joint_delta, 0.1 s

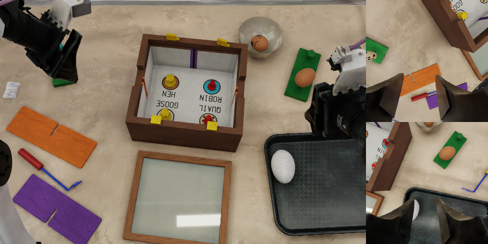R joints 3 61 54 -34 -9 -8, 304 -271 202, 74 18 -65, 25 -97 1, 40. L joints 0 119 122 -80 28 42, 419 249 189, 19 -46 -87, -72 -67 19, 55. Camera 0 2 855, 40 0 -92, -1 -100 0

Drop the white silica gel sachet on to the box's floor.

R500500500500500500501 L545474464559455447501
